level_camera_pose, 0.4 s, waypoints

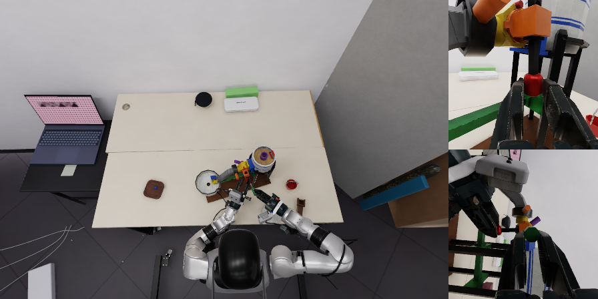R 116 891 243, -78 10 62, -11 -99 3, 13. L 86 961 318, 43 -27 86, 87 -12 -47, 19. Camera 1116, -1 90 44, 100 1 0
R529723311422510562489401503013 L522740329543473586587488453019

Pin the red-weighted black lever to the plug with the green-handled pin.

R527722315425509566491400504000 L522740329543473586587488453016
